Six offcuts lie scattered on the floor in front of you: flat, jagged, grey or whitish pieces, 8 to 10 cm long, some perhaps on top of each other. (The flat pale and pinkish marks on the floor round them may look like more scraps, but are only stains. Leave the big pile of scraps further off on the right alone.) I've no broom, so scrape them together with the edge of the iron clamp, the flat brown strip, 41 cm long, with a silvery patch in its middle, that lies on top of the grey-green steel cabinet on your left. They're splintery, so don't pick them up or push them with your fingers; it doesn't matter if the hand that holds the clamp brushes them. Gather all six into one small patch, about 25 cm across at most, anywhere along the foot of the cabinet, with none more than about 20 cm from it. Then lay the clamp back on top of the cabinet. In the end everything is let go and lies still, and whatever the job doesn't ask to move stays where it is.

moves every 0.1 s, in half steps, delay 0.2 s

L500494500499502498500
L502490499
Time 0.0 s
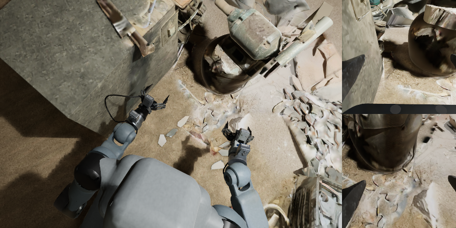C577 R583765299524556579596500472102e592726152 L489764344553526581584500445102e399741207

L501474497494506499500
L501462494491510496500e461488528
L500436496490512495500e454486536
L502430492487514494500
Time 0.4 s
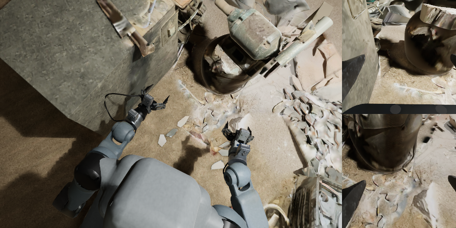C577 R583765299524556579596500472102e592726152 L490760343557529577581495442102e396740209

L504412495484516494500
L503402498482518495500
L505402504488514496500e464502585
L503412508492510498500e412454608
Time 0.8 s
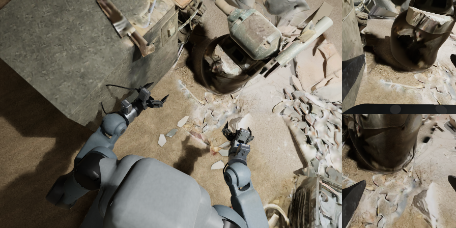C577 R583765299524556579596500472102e592726152 L491745340568538563572480434102e386737222

L505426504491510501500
L505432504492510503500
L507428507491506501500e428410610
L506426513490502504500e442408610
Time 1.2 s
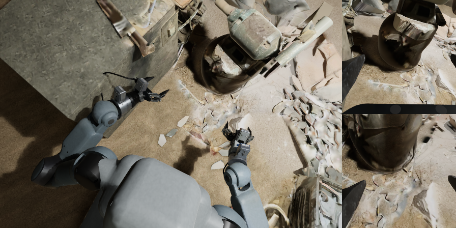C577 R583765299524556579596500472102e592726152 L492732340572541555568473431102e375729241

L508422521494498506500
L513416527497492507500
L511416536498484508500e476370622
L507422541501478509500e478326614
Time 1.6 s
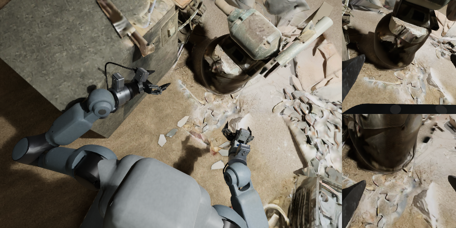C577 R583765299524556579596500472102e592726152 L494717344570548553570469436102e366709263

L493436545502470511495
L482446550502466511495
L472460549502466511495
L464466551502466511500
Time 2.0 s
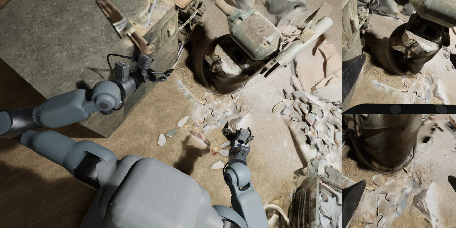C577 R583765299524556579596500472102e592726152 L492703353552553567585474455098e365675283

L458472553501464509500
L455476555501464509500
L451486553499464510500
L448488552499464510500
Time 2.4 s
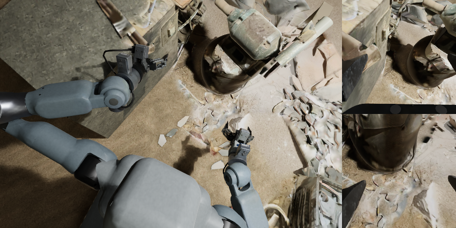C577 R583765299524556579596500472102e592726152 L483698364529555578596480479096e372651290

L448494552499466510495
L446498553498466508495
L467500533498478504500
L467502533497478507500
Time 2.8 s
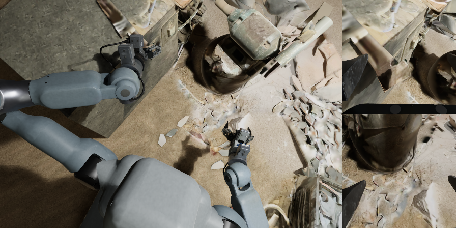C577 R583765299524556579596500472102e592726152 L473698373507557582599485502092e381638294

L453508542496470509500
L468504535499478506500
L468508535496480505500
L453512542495472508500
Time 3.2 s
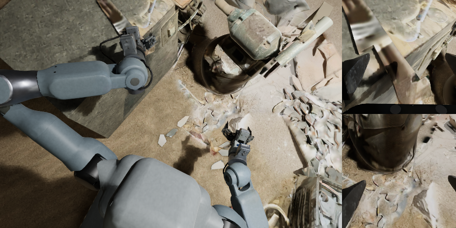C577 R583765299524556579596500472102e592726152 L466698379492559581598490517092e387632297

L463506535499478506500
L465512534496478505495
L455518538494474506495
L465512534496480505500
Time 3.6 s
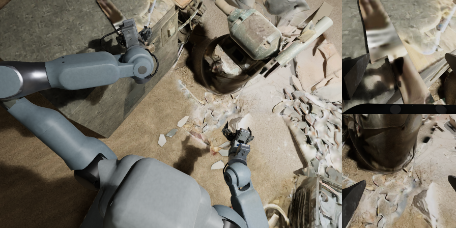C577 R583765299524556579596500472102e592726152 L457701387475560576594495535089e395629301

L471514528496482505500
L472514527496484505500
L474514526498486504500
L481510515499490503500
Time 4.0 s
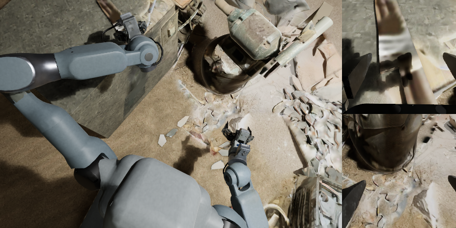C577 R583765299524556579596500472102e592726152 L452703392465561571589499545087e400628304

L486510511498492501500
L486510511497494502500
L487508513498494501500
L488508510499494503500
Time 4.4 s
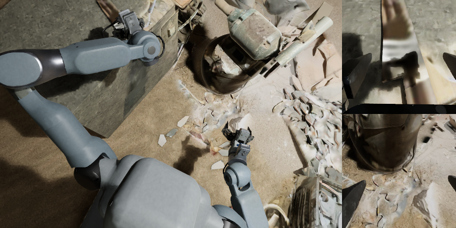C577 R583765299524556579596500472102e592726152 L449705395460562568587500550087e403628307

L488508510499494503500
L489510509
L489510509498496501500
L493506507
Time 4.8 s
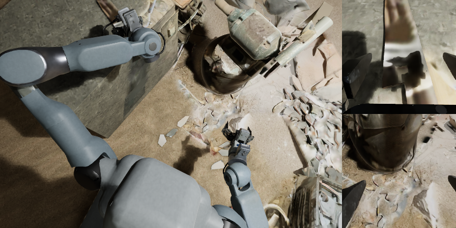C577 R583765299524556579596500472102e592726152 L447706397458561567585502552087e404628308

L498502504
hold
Le495508503
Le494508502
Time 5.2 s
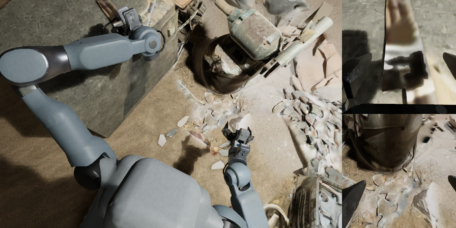C577 R583765299524556579596500472102e592726152 L447707398457561566585502553087e405629308

hold
hold
hold
L492504510
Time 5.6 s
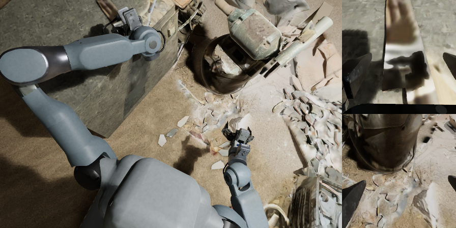C577 R583765299524556579596500472102e592726152 L447707397457562566585502553087e404630309

L486508519499498498500
L480514525498496497500
L477516527496494498500
L474520526497494499500
L477520527499494498500
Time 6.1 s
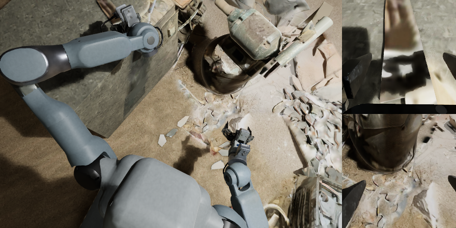C577 R583765299524556579596500472102e592726152 L444709402457563564584502555087e403632310

L482524521e494526513
L485524514e493526512
L494520506
L499514503499500498492
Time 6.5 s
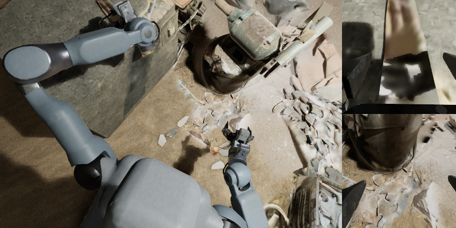C577 R583765299524556579596500472102e592726152 L440714406455564563582502557087e403635312

L501514502500500500492
L500512500500500500494
L500510500
L500510500
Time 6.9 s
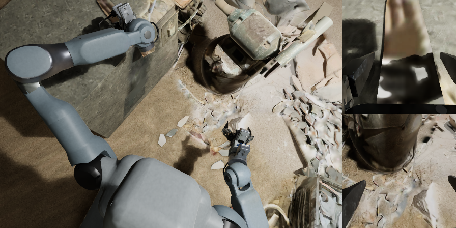C577 R583765299524556579596500472102e592726152 L440716406455564563582501557080e403636312

L499512498
L498512497498500501500e496514505
L498512494e493514504
L500512493497500499500
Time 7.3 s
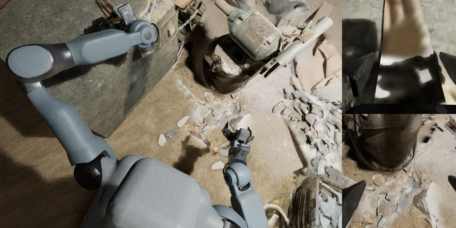C577 R583765299524556579596500472102e592726152 L439717407455564563582502557080e403637313

L502506496
L502506496
L501506497497500499460
L500506496497500499460
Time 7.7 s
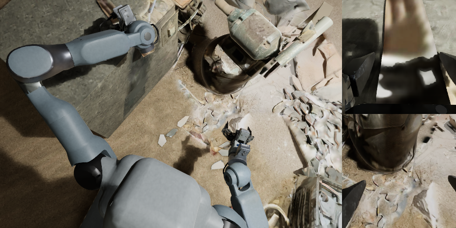C577 R583765299524556579596500472102e592726152 L439718406455564562582502557080e402638313

L497506495498500501460
L497508495498500501460
L497508495498500501460
L497508495498500501460
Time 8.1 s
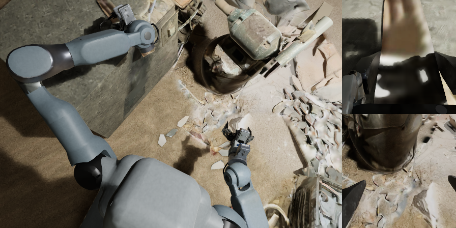C577 R583765299524556579596500472102e592726152 L440718407456564562582501557066e402638313

L497508495
L497508495
L497508495
L497508495
L497508495
L497508495
L497508495
L497508495
L498502497
L499498498
L500492500500500500490
L501486502
L502482503503498501490
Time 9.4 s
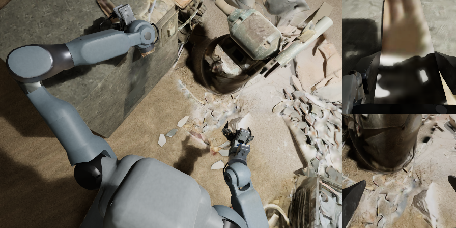C577 R583765299524556579596500472102e592726152 L440718406456564562582502557066e402638313

L502476506
L504468510
L504460514506500498490
L511450510508502497490
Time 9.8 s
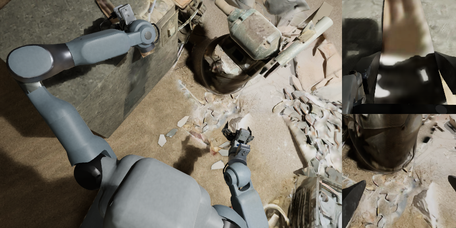C577 R583765299524556579596500472102e592726152 L439717405455565561582504557066e402637313

L515440505511504498490
L531434490511512498490
L545430478513518499490
L556432469515522498490
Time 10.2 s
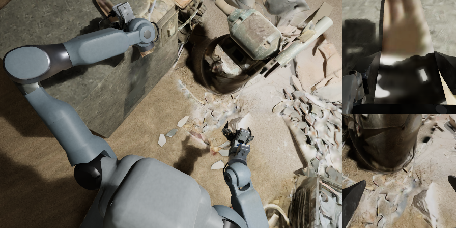C577 R583765299524556579596500472102e592726152 L442711403457564564584503554066e400636310

L561436466516526495490
L554444470514524496490
L557446471514524496490e482480471
L562446467516526495490e481480470
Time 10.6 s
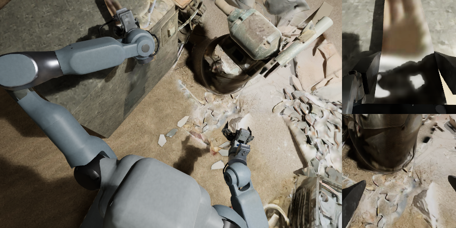C577 R583765299524556579596500472102e592726152 L451705395469561573591499541066e395634305

L559450467516526495490
L558458465513528494490
L563460462515530493490
L556462469515526493490e480494477
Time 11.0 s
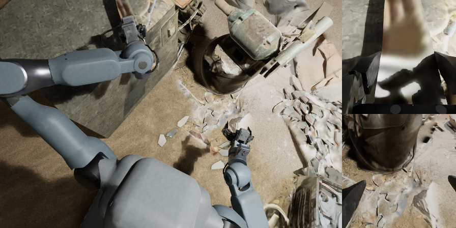C577 R583765299524556579596500472102e592726152 L460702387482559579597495526066e391633301

L559466470513526494490e480496477
L559472467512528492490
L552474474512526492490
L551478472512526492490
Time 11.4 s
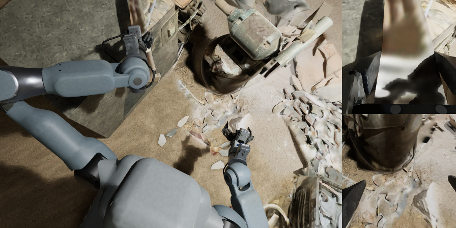C577 R583765299524556579596500472102e592726152 L471701379499556583599491507066e386635298

L556484469513530491490
L550484475511524491490
L545494474509524492490
L551500472511528491490
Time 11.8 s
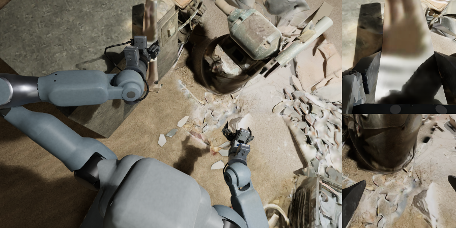C577 R583765299524556579596500472102e592726152 L481703371519552583598486487066e380642296

L545500474509524492490
L537510476507522493490
L540516474507526493490
L538520471506526494490
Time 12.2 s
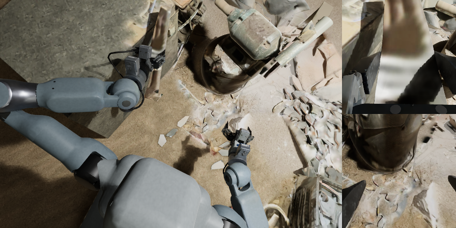C577 R583765299524556579596500472102e592726152 L488708366533549581594484472066e376649294

L531526471506522494490
L528530473507522493490
L529540467506524494490
L519518481505514497490
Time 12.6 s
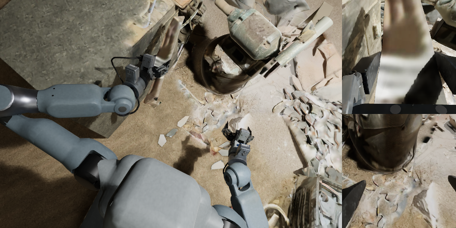C577 R583765299524556579596500472102e592726152 L494717359548547574587482455066e371658292

L513516480505512497490
L517520475510516496490
L519540459505520497490
L514522474503512498490
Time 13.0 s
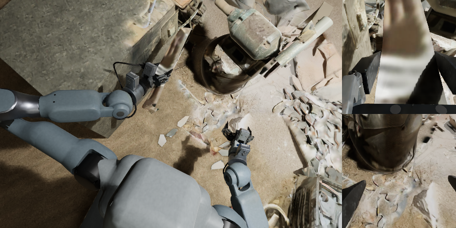C577 R583765299524556579596500472102e592726152 L496726353556546569582483445066e368666289

L510516475505510497490
L511518469510514496490
L511536455506516498490
L509514473505508497490e490546469
